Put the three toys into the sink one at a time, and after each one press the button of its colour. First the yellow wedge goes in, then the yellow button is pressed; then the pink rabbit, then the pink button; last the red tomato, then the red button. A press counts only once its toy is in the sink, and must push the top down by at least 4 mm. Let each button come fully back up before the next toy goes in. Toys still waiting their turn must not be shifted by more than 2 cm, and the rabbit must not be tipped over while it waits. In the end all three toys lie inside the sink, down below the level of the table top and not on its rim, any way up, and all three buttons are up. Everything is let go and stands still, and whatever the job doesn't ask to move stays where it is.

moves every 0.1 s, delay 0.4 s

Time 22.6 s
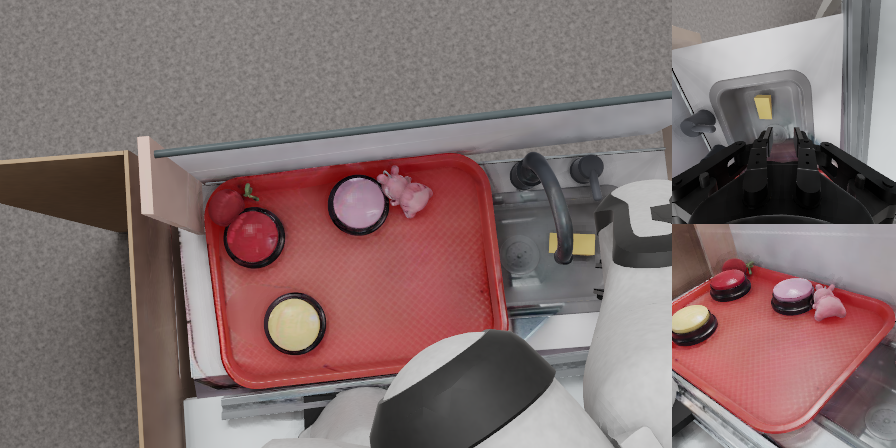C584 R586746250484598508491506401021e524599212

R466477494489500495500
R463482498488500494500
R462487501487500494499
R460490501487500494499
R459491501488500494499
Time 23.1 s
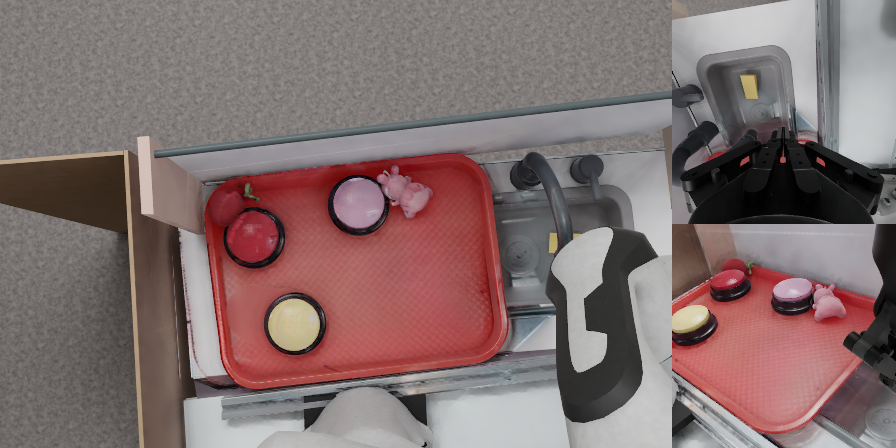C584 R574735246484599497494496400001e519597189

R458492499489500495499
R457493498490501496499
R456493497491501496499
R455494497491502496499
R453494496492502496499
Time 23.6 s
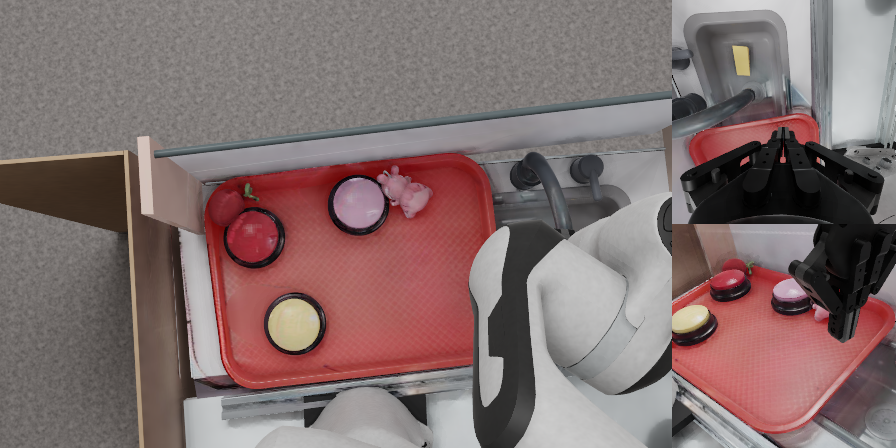C584 R559732249489598485497484401001e513597182

R451495495492502497499
R450495494493502497499
R450495493493502497499
R451496492494502496499
R452496491494503496499
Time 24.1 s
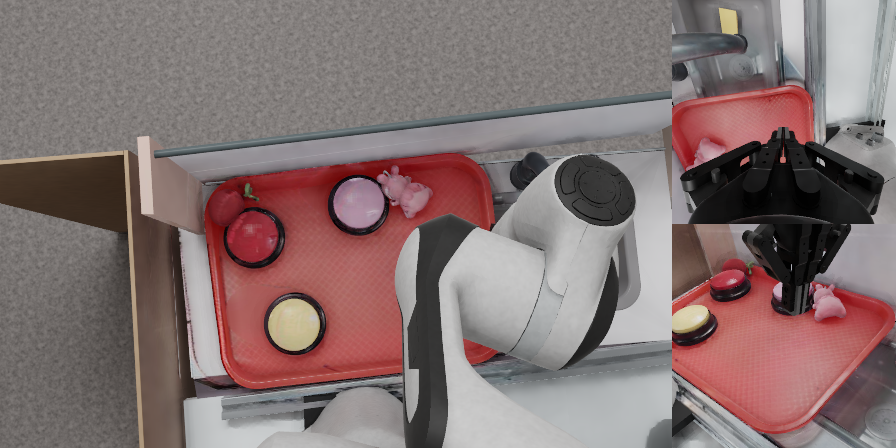C584 R540731248492596473498473404001e509598177

R453497491494503496499
R453497491494502496499
R454498491493502496499
R454498491492502496499
R453499492492502496499
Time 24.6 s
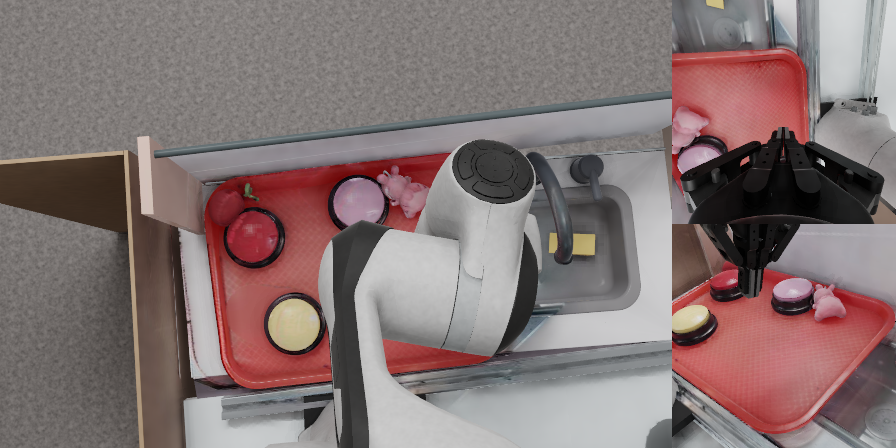C584 R522731246495594466499466406001e509599174

R453501493492502496499
R453504494492502496499
R453506493492502495499
R453509494492501495499
R452511496492501495499
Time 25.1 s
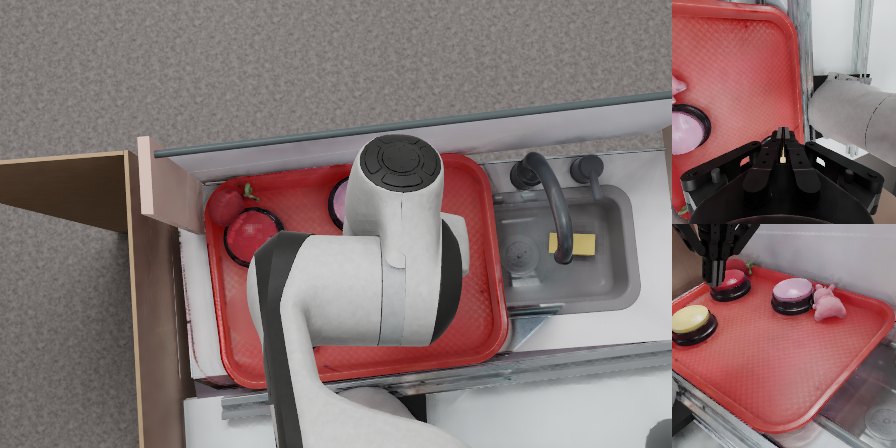C584 R506731243496592461499461408001e510599174

R457519499494500496499
R462527501496499497499
R475524502497500497499
R484527502497499497499
R489527502498499498499
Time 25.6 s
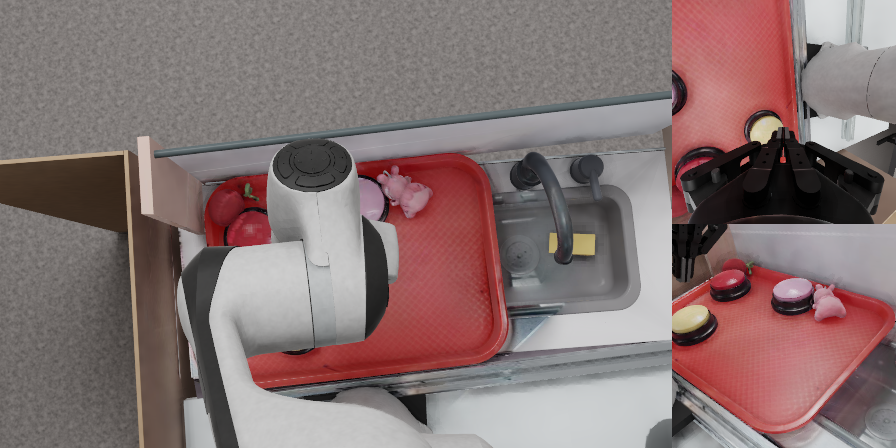C584 R488734239498589455499455411001e510597180

R491521504
R492521502
R493521502498499499499
R494518502
R494517501
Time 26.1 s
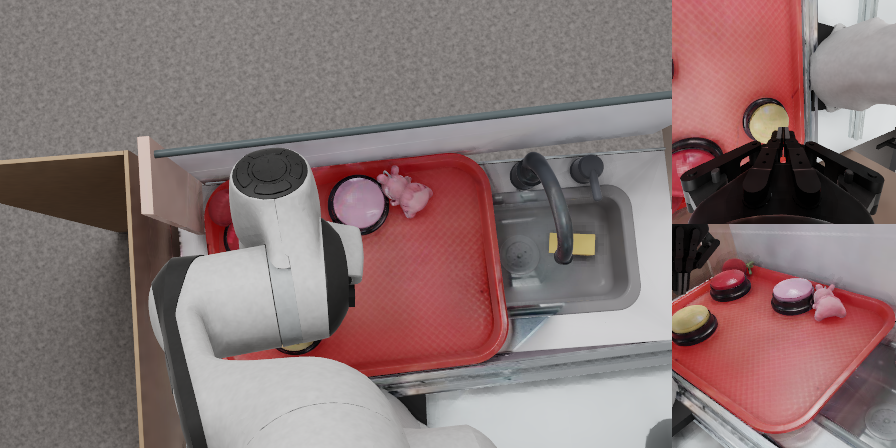C584 R482742238501590456502456410001e507595192

R494516501
R494515502
R494515502
R495515501498500498499
R494512501
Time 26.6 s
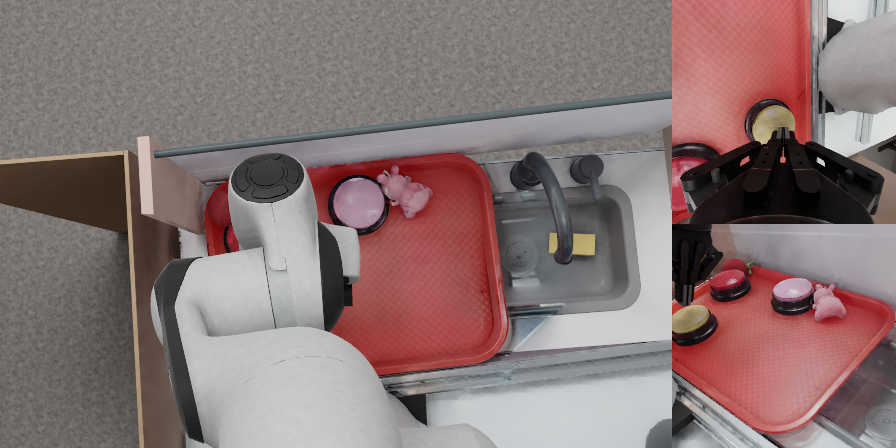C584 R482747238501590455502455410001e505595199

R494511501
R495510502
R495509502
R495509501
R495509501
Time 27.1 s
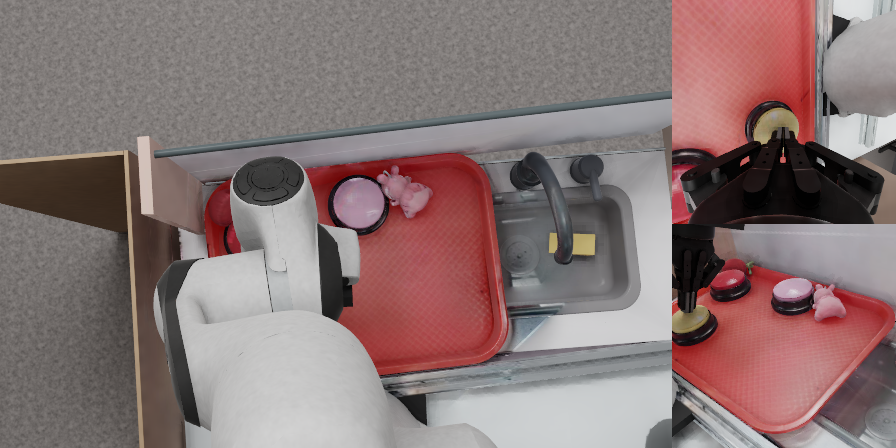C584 R483750238502589455502455411001e503595203

R495509501
R495508501
R495508501
R495507501
R496506501
R500500500500500500499
hold
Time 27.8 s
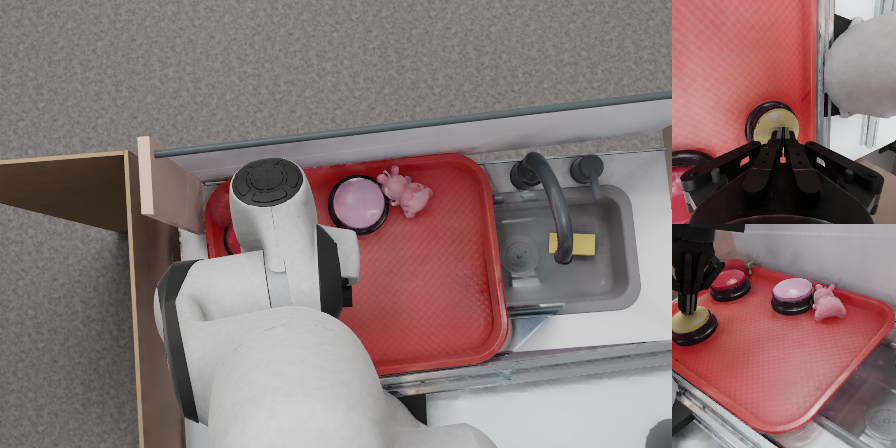C584 R483751238502589455503455411001e503595204

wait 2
R503487496501501498499
R506474493502501497499
R511468500504504495499
R517465509507506494499
R525473521511509493499
R531483528512511493499
R536493529512512493516
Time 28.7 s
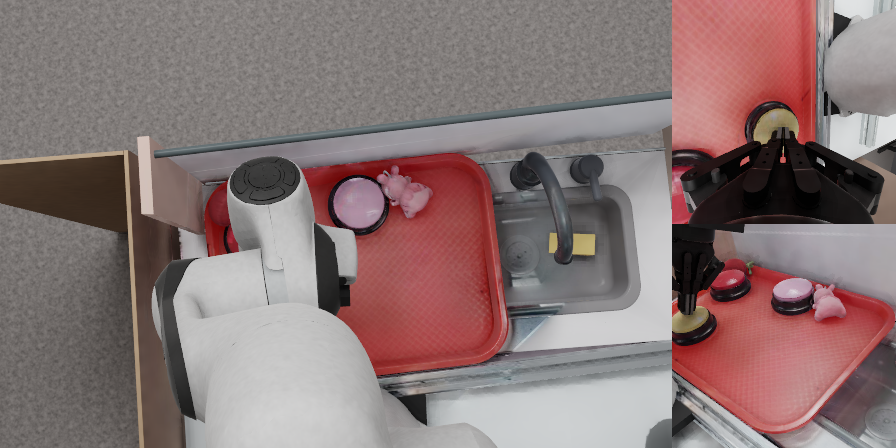C584 R482750237503589455502455411001e503595204

R538500531512513494516
R540503530512514494532
R540504529512514494521
R540504528512515494533
R540504528512515495522
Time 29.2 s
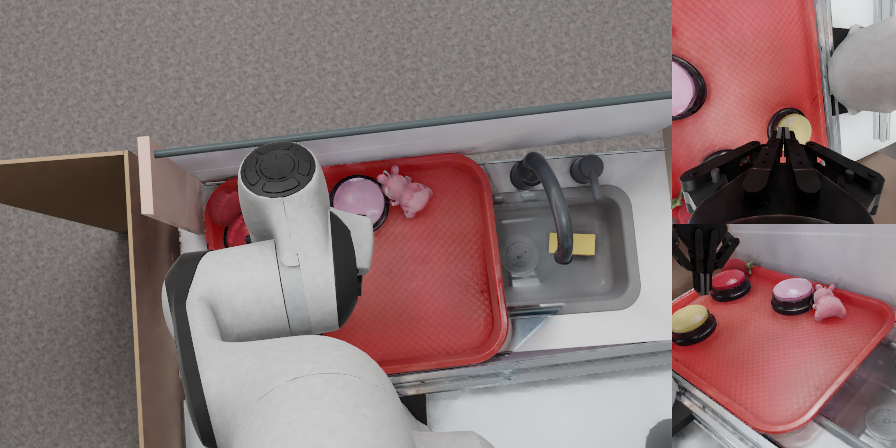C584 R488744247503594465490466407008e506595194

R540504528512515496534
R540504527513515496524
R541503527513515497517
R540503526513515497508
R530501516509511498500
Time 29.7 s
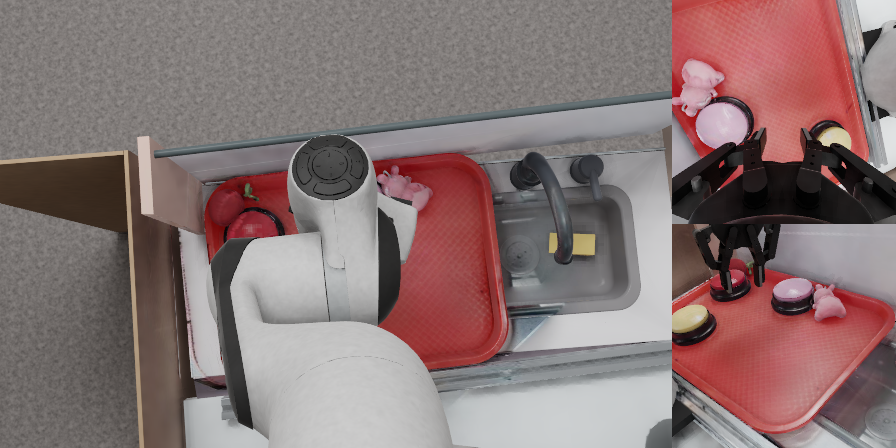C584 R499745261502598481473482405047e506595196

R528501513508510498500
R526500512507510499500
R522499510506508499500
R522499509505507499500
R520498508505506499500
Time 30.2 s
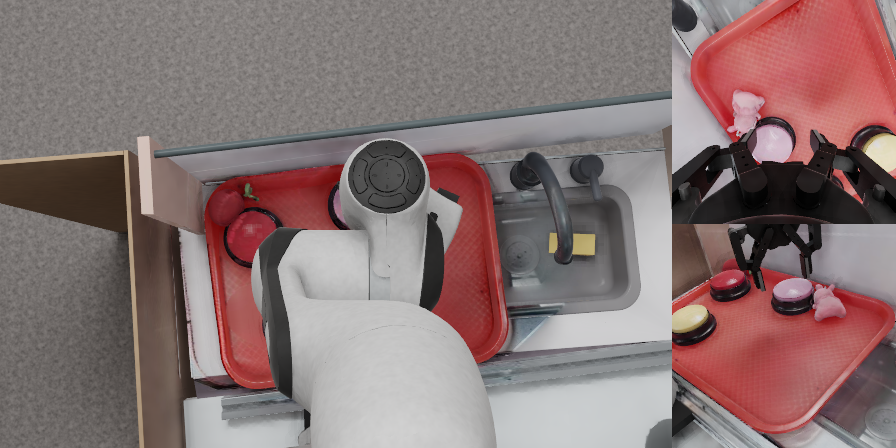C584 R511747272502600497458498409068e506595202

R519498508505506499500
R518498506504505499500
R516498505503504499500
R515497504503504499500
R513497503502503499500
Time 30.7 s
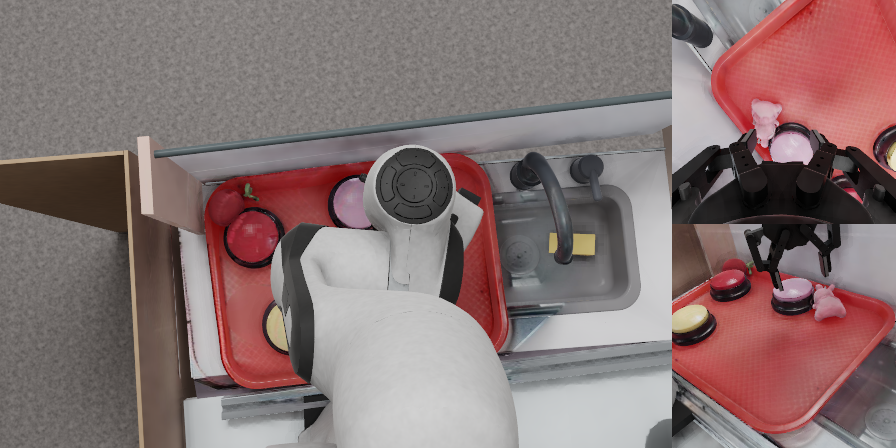C584 R517746277502600507450507414068e508595205

R514496503502503499500
R514496502502504499500
R513496502502503500500
R511497501
R509498500
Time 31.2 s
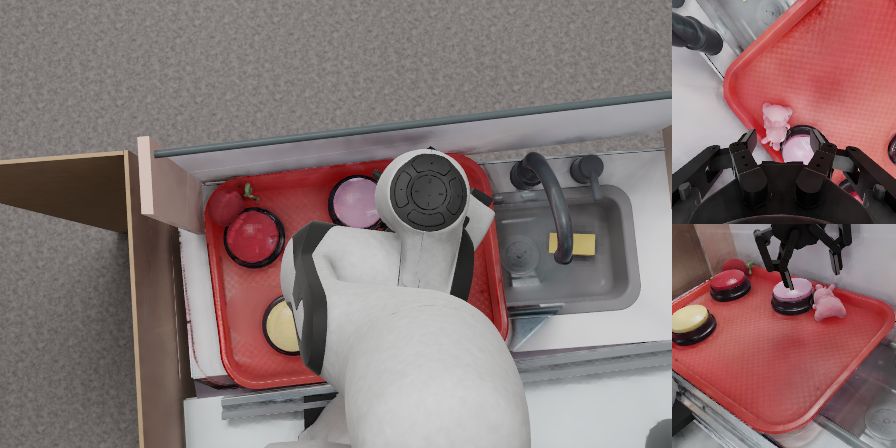C584 R520746279502599510447510416068e508595206

R506498499
R504498499
R504498499
R504498499
R503498499
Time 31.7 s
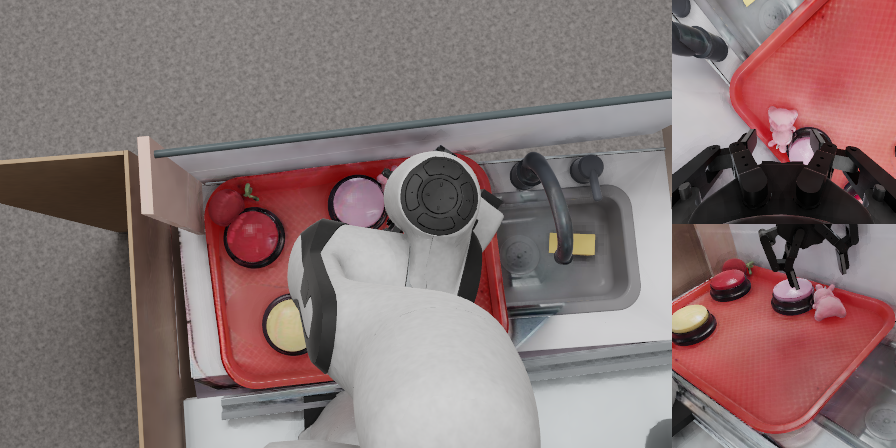C584 R523746280502599512445511418068e509595206

R502498499
R501498500
hold
hold
hold
hold
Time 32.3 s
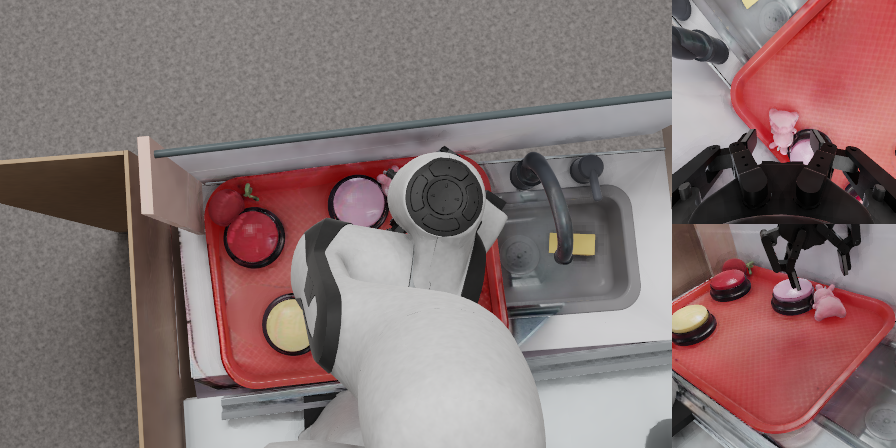C584 R523746280502599512444511418068e509595205

hold
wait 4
R501508505500502499500
R502517511501503499500
R502518511501504499500
R502527510501503500500
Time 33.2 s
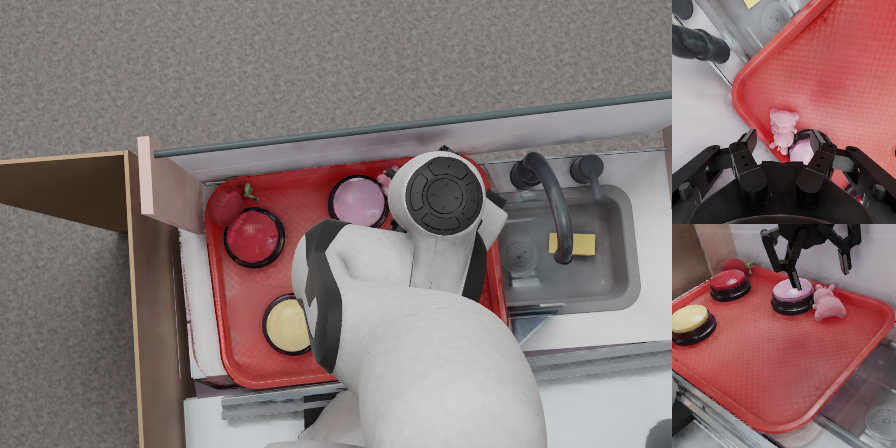C584 R524745280502599512445511417068e510596206

R501532508
R501532506
R501531504
R501527503499501500500
R500524502
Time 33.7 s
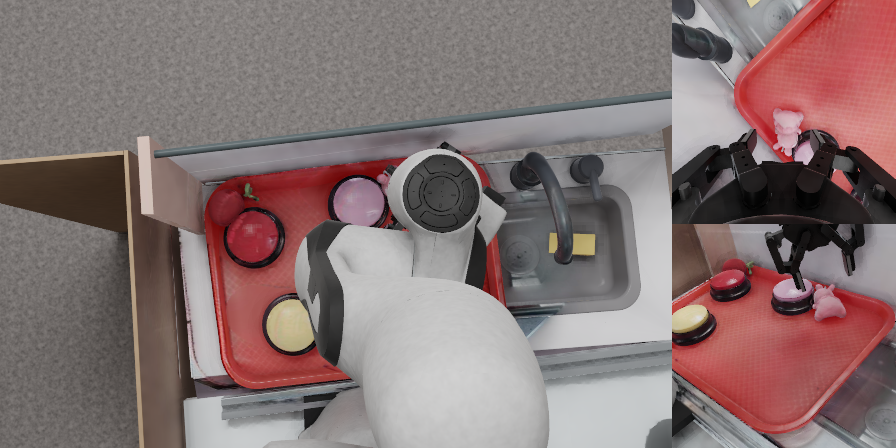C584 R524747282504599513444513418068e510596210

R500520502
R499518501
R499518500499501500500
R499517499
R500515500
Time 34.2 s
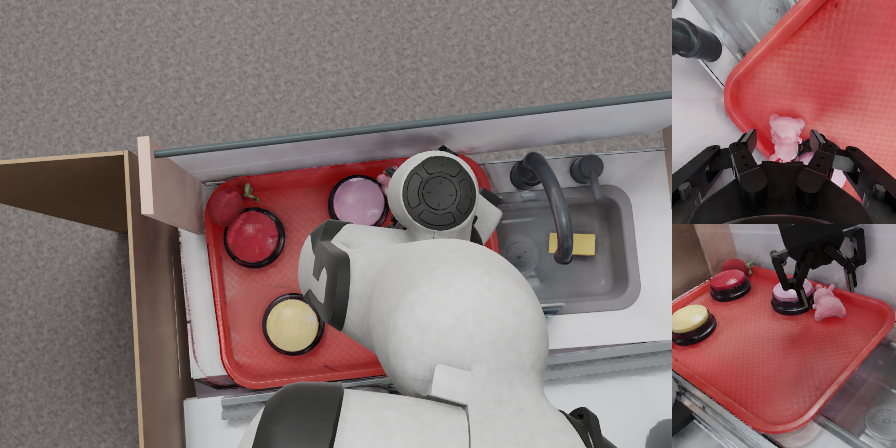C584 R524755282503599512444512418068e512599221

R500513501
R500511502
R500510503
R500509503
R500509503
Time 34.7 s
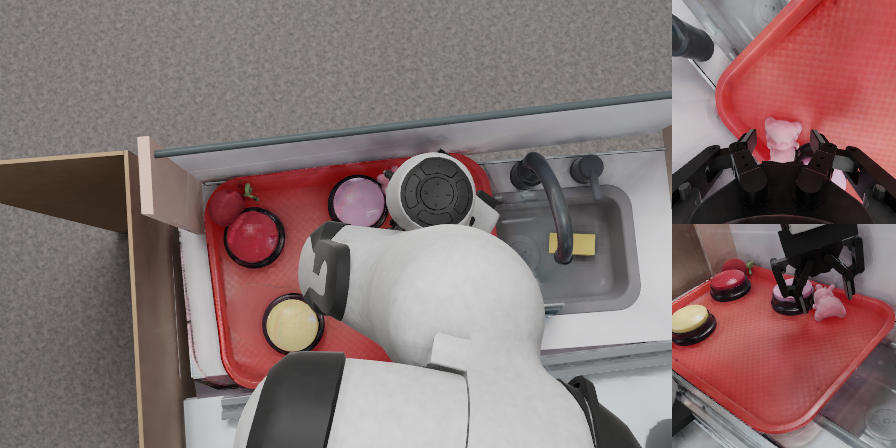C584 R524757281503599511444511418068e512600224

R499509502
R499507501
R499505501
hold
hold
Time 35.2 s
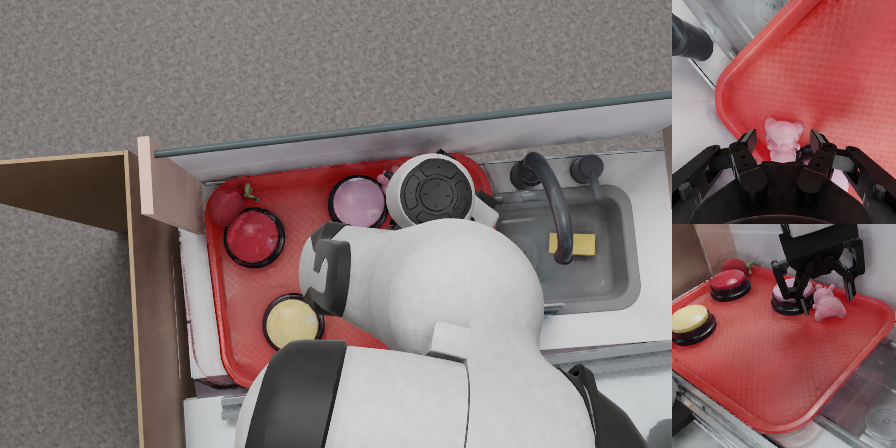C584 R524759281504599511444511418068e512601227

R500497500
R500496500
R500497499
R500497499
R500497499
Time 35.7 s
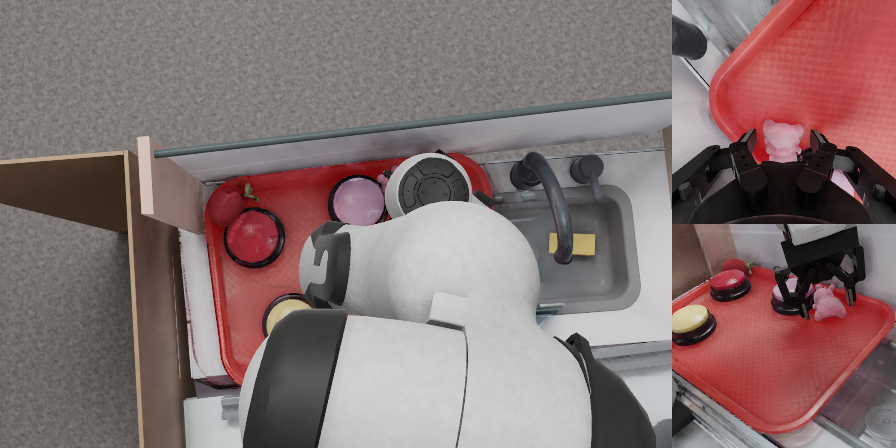C584 R524761282504599511444511418068e512602230

R500497499
R499497499
R499497499
R499497499500499500460
R499497498500499501460
R499498497500499501460
R499499496500500501460
R501500496499500500461
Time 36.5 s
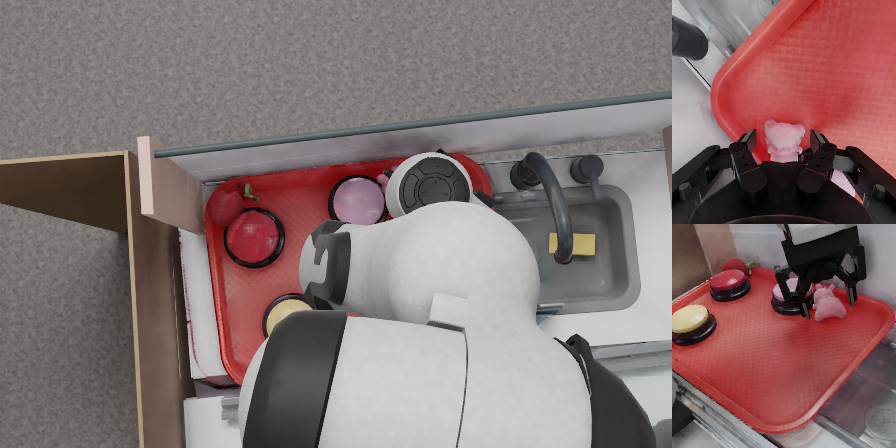C584 R524760282504599511443511418067e512602230

R501500497499499500461
R500500498499499500461
hold
hold
hold
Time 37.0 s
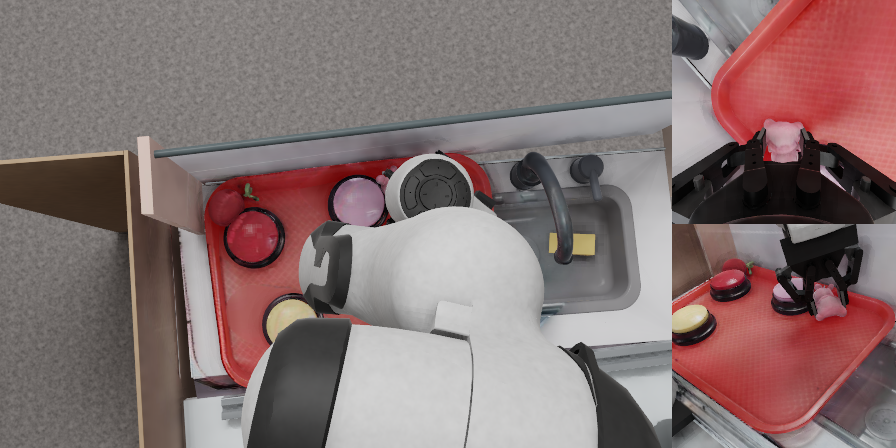C584 R524760282503599512443511419039e513601229

hold
R501490495499497500490
R502480489498496500490
R505470486497495500490
R508461486498495500490
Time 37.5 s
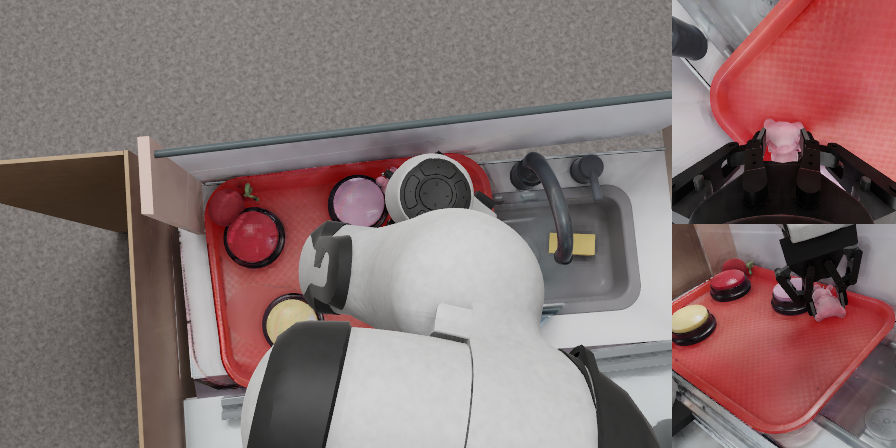C584 R524760281503599511443511418039e513601227

R511457487498495499490
R512457488498495499490
R514459488498495499490
R516461488498494498490
R512473492499496498490
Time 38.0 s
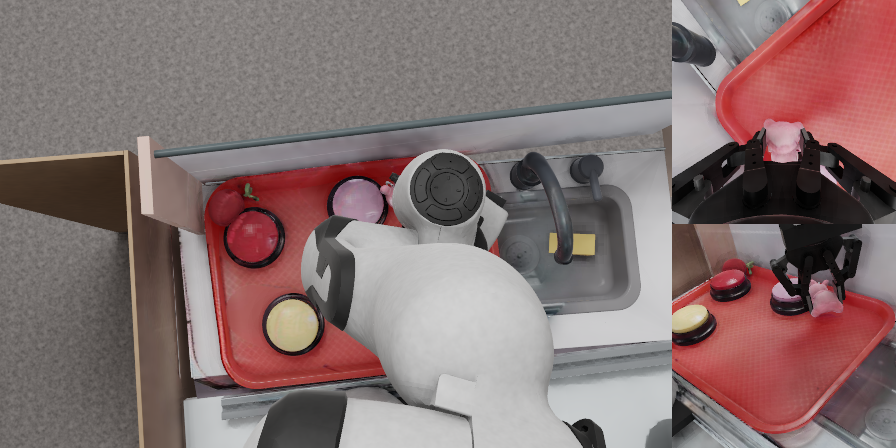C584 R526752277503600506449506414039e511597214

R508484495
R504494498
R502500499
R502502500
R502502501
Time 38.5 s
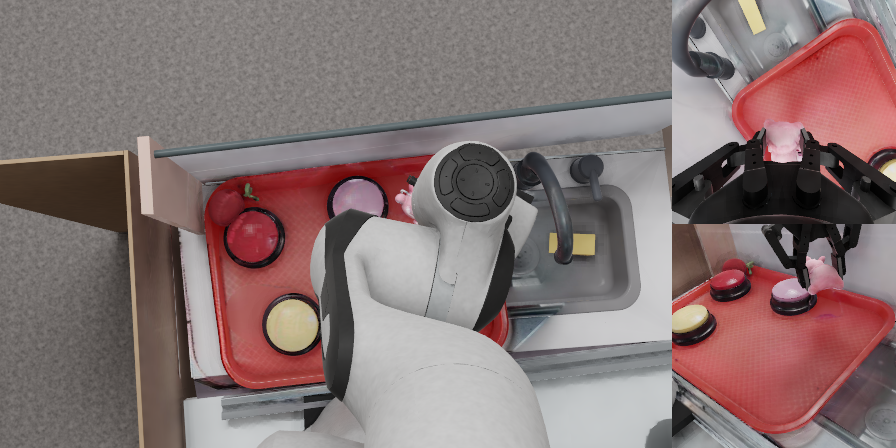C584 R530740274504600503454504411039e507595195

R502502502
R502502502
R501502502
R501502502
R500502502
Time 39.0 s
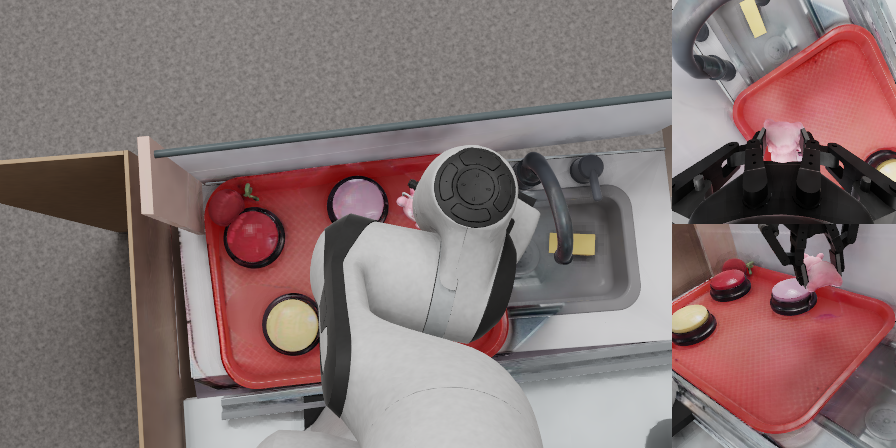C584 R531738273504600503455504411039e506595192

R500502502
R500502502
R500502502
hold
hold
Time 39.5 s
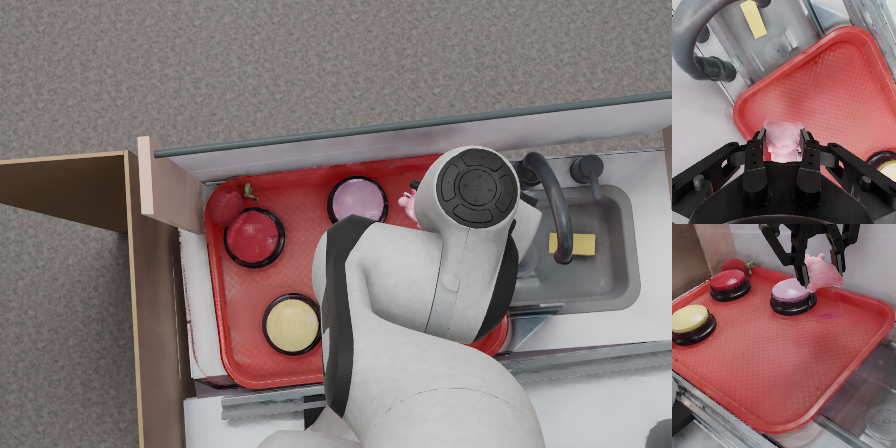C584 R531738273504600503455505411039e506595192

hold
hold
R500499501
R500498502
R505492492499493502490
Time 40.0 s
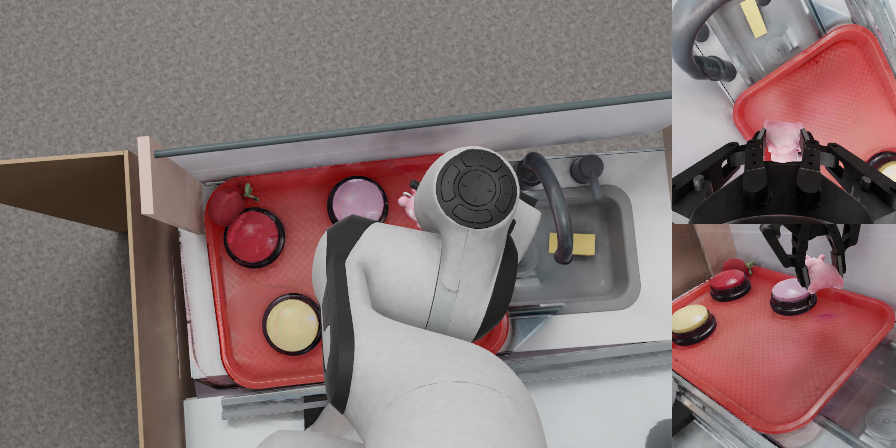C584 R531739273504600503455505411039e507595193

R510485483499487503490
R519480475497485504490
R525474472497486505490
R528471472498487505490
R531471472499488505490
R532474472499488505490
R532478472499488505490
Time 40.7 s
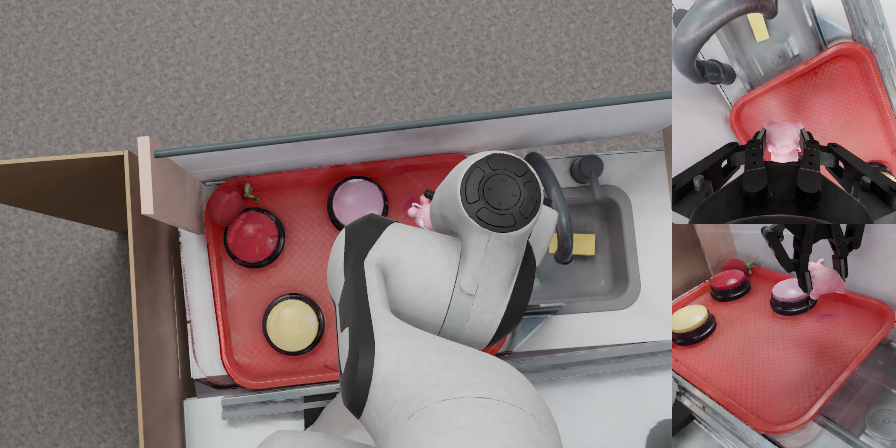C584 R536737268501600500465500406039e507596189

R533483473498487505490
R535486475498487506490
R536490478499487506490
R538492480500487506490
R539497484501488505490
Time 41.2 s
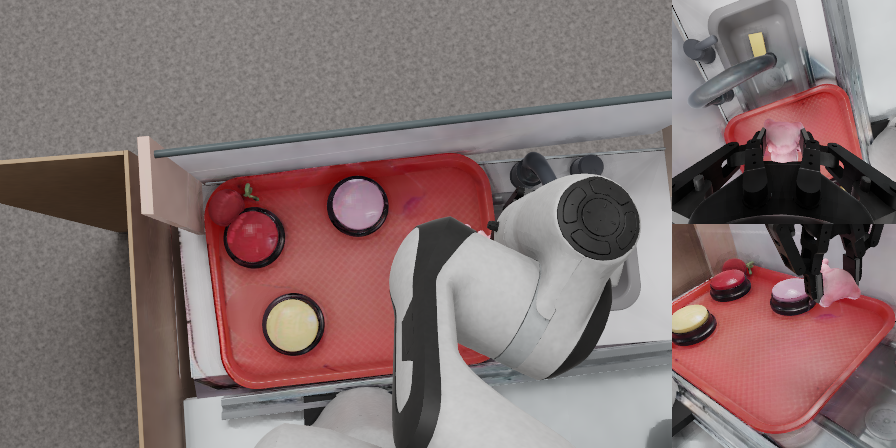C584 R550730259496600497478496403039e507597179

R541502487501488505490
R542508490501488504490
R543512493501488504490
R543517498502488503490
R541521503503489502490
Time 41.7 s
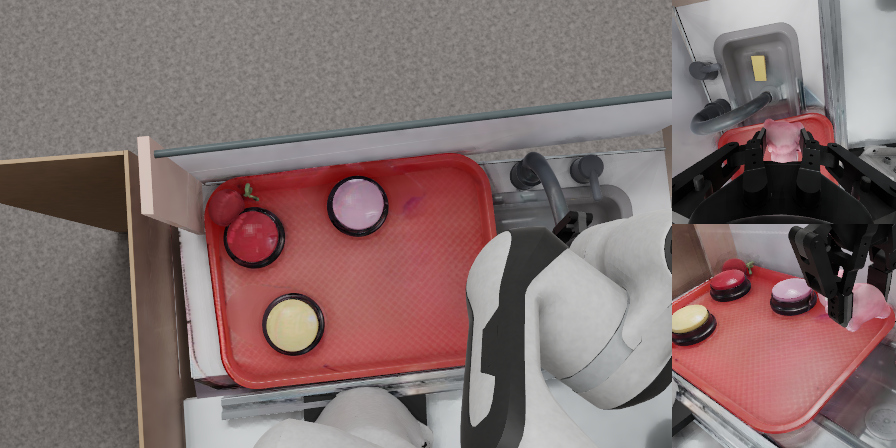C584 R564728253491600498490497401039e509598178

R540525506504488502490
R540527507504487502490
R540529508504486502490
R540530509504485502490
R537533512506484504490
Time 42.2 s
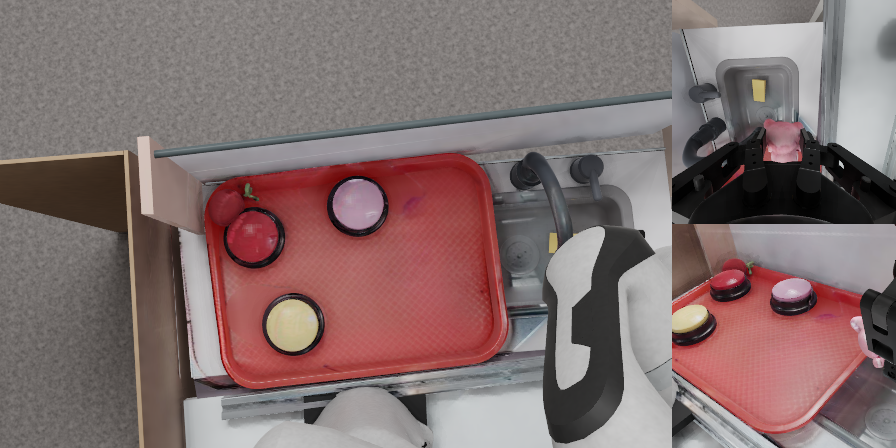C584 R581732249489599500503501400039e517597189

R534535514507484506490
R521537518508485510490
R508538522509485515490
R490535527510487518490
R479531529511489519490
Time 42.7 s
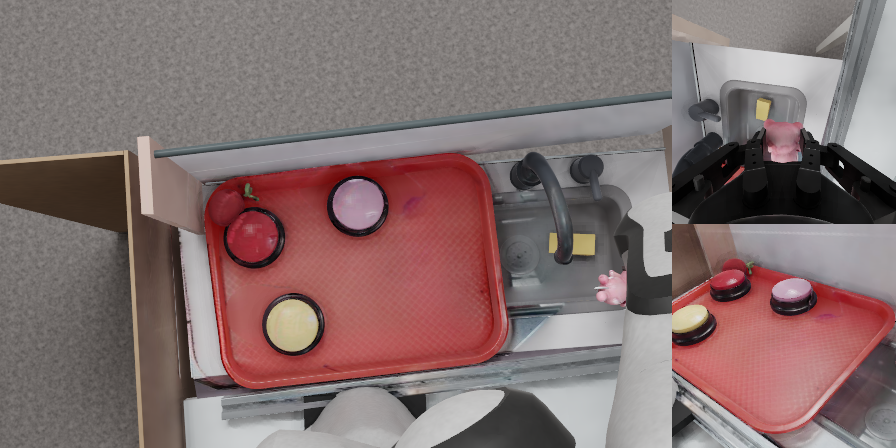C584 R595741251486599507519510402039e526599212

R470527531511491518490
R465524532512492517490
R463523531512493515490
R462523530512493514490
R463523526510495511490
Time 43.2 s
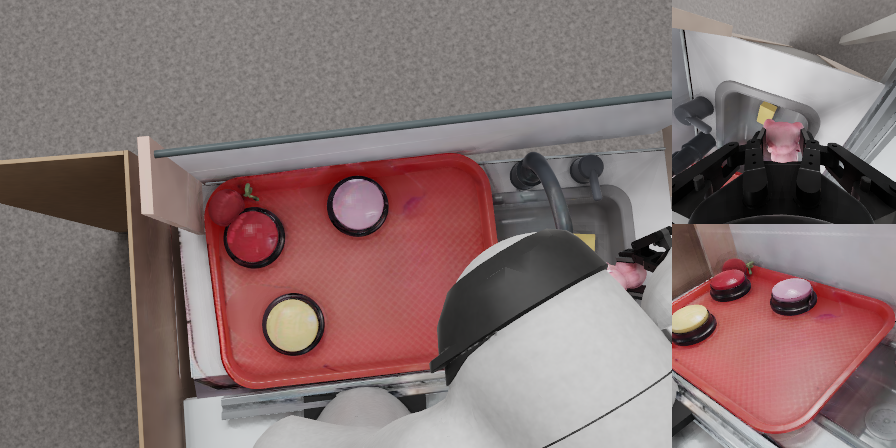C584 R596756255467594511533522408039e537610233

R466521523509496509490
R475514520508498506490
R478510518507499505490
R481507517507500504490
R484505516506500503490
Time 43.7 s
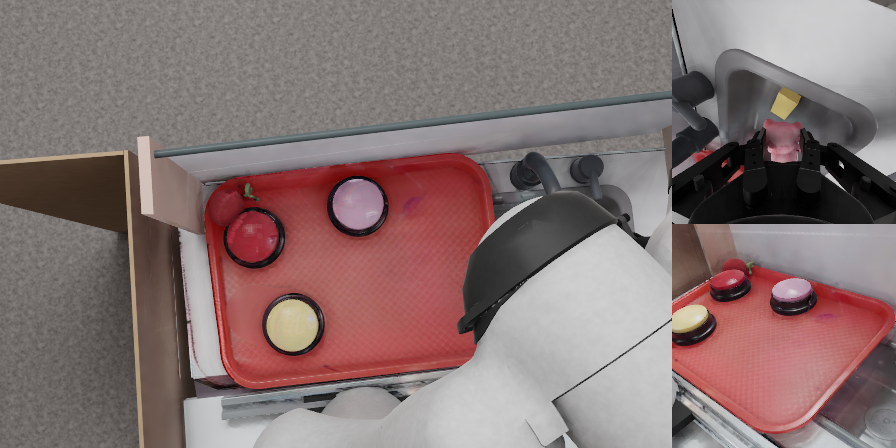C584 R584765261453587514536533412039e542616239

R484504515506501503490
R485504514505501503490
R485503513505501502490
R486502512505501502490
R486502512504501502490
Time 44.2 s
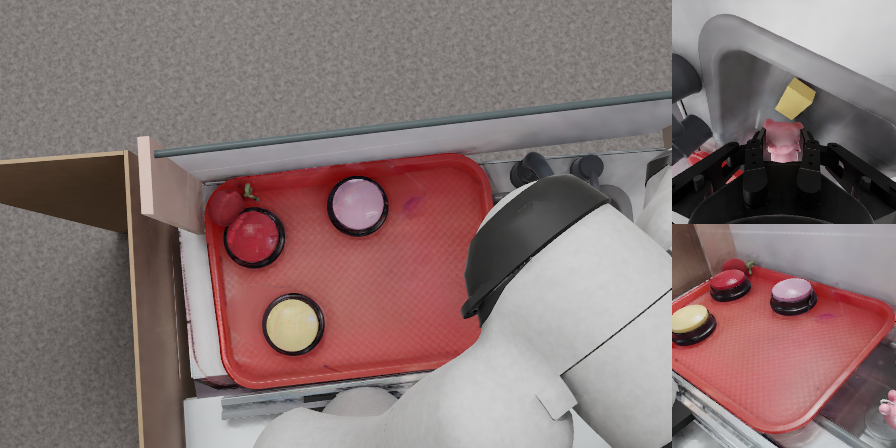C584 R577771263449585513536535413039e543619243

R486502511504501502490
R485501511503501502490
R487500510503501502519
R489499511504501501519
R491497511504502501519
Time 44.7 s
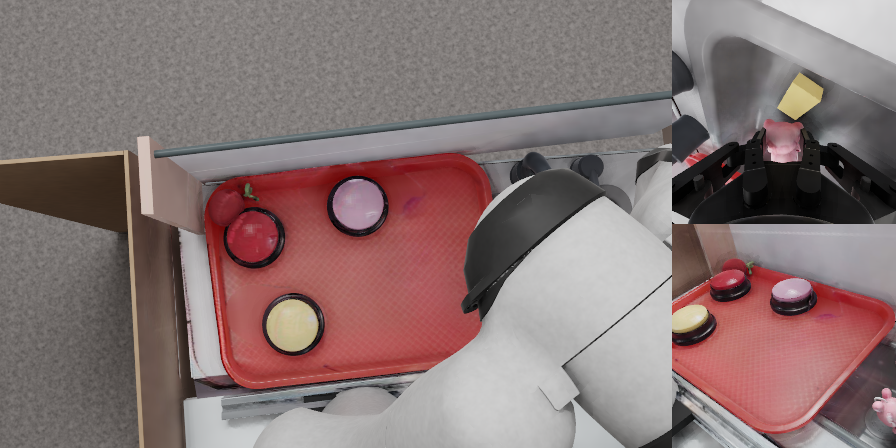C584 R574773264448584513535535413039e543621244

R492497511504502501513
R492496511504502501500
R492496511504502501500
R492496509504501501500
R494496506503500500500
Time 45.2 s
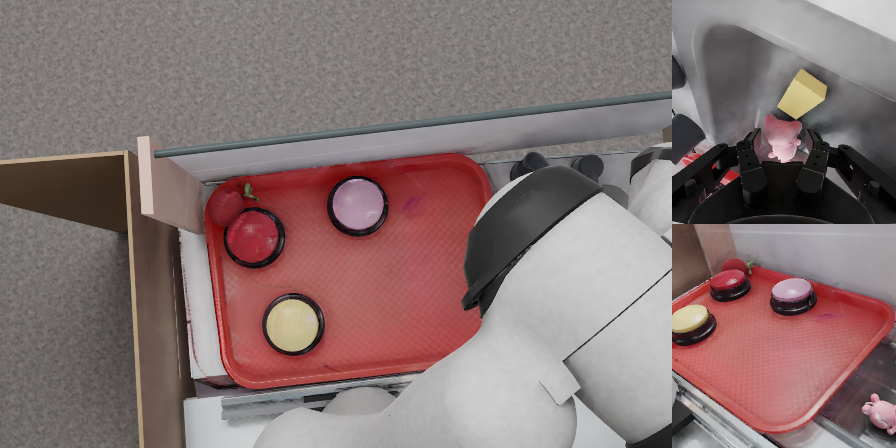C584 R573774264447584512535535413058e543621245

R496496502
R499496501
R500495500
R501496500
R501497500
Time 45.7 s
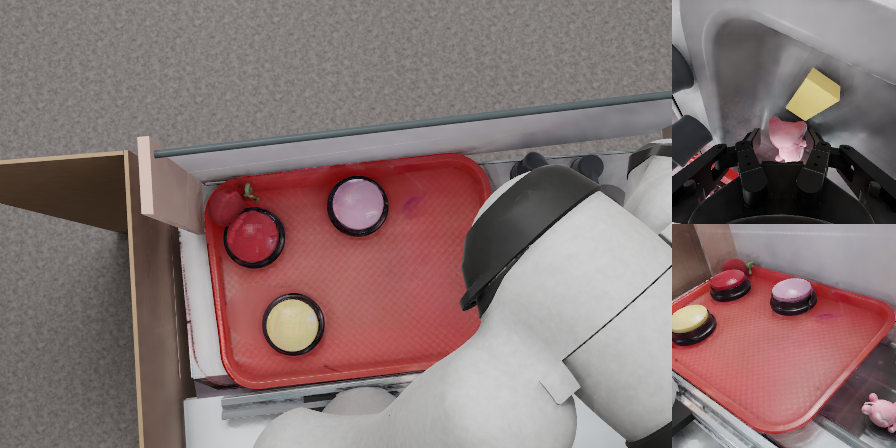C584 R571774266446583515534537414058e543621245

hold
hold
hold
hold
hold
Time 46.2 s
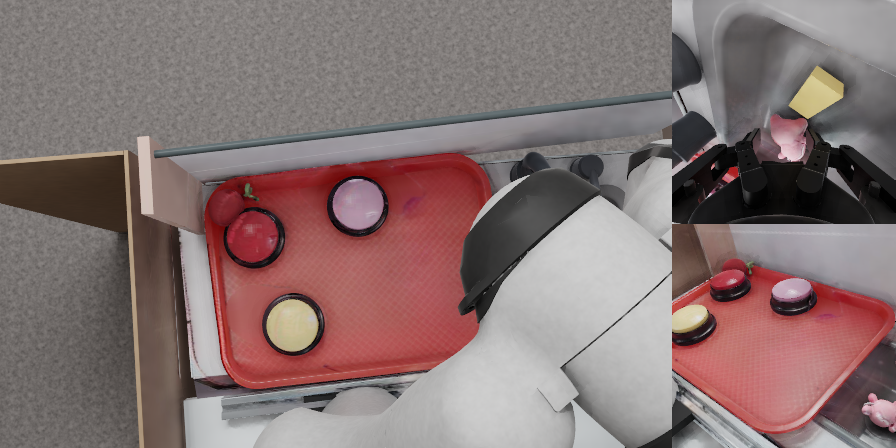C584 R571773267447583516534538414058e543620244

hold
R501493496496501501500
R502485492493502502500
R509473487489504501500
R515463484487505500500
R518456482484507498500
R517453481483509496500
R515453479480510495500
R513454477478511493500
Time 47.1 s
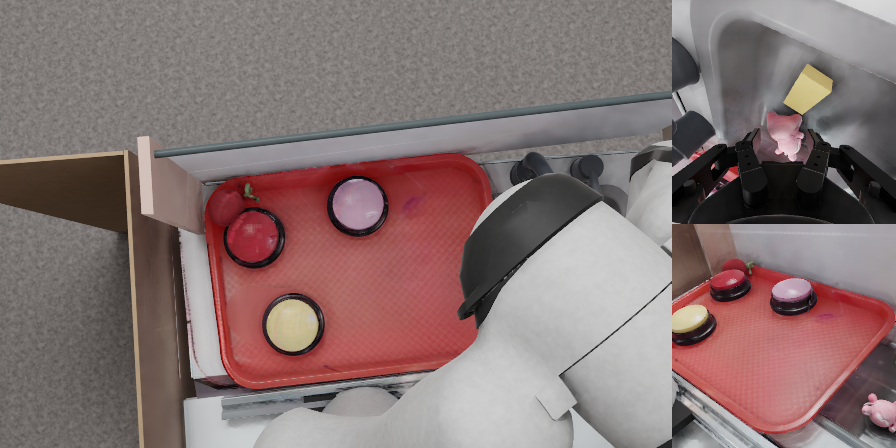C584 R573771264447584513533534412058e542618242

R511456476477512492481
R511457476477513491481
R507459477478513489462
R505460477479514487477
R498461480481514485461
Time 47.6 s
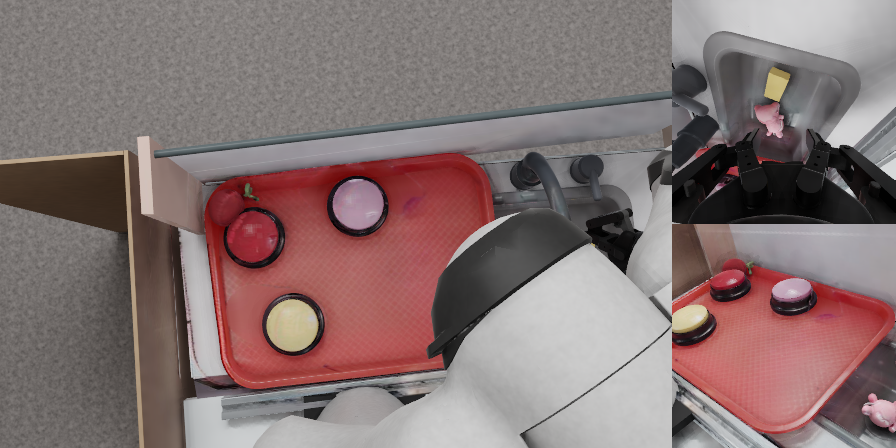C584 R583754256456590497523508403057e534609234

R492462484482514483476
R481464489485513482481
R473467494487512481495
R464472499491509481500
R459476502493506482500
